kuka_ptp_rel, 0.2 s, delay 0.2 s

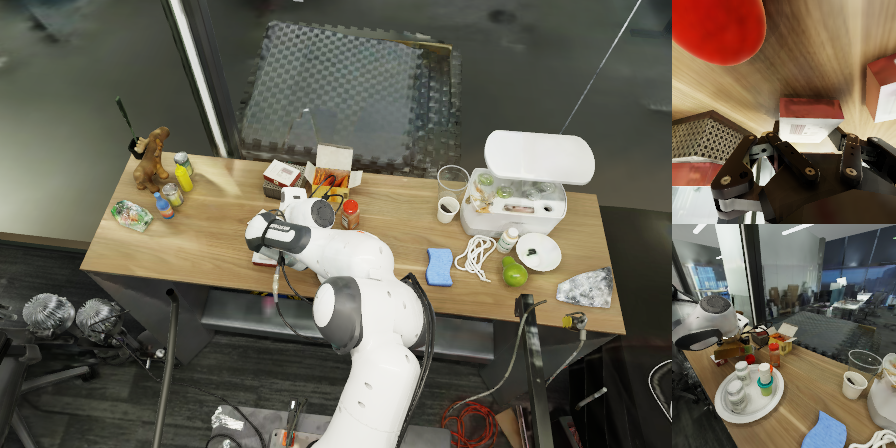R joints -16 52 40 -105 13 173 -68, 689 299 23, 31 55 -77, -87 50 1, 65. Camera 5 -3 1198, 52 7 -85, 14 -99 0

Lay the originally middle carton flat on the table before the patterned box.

PTP_REL {A1 0.13, A2 -0.05, A3 -0.07, A4 0.01, A5 0.29, A6 0.01, A7 -0.19}
GRIP(65.7)
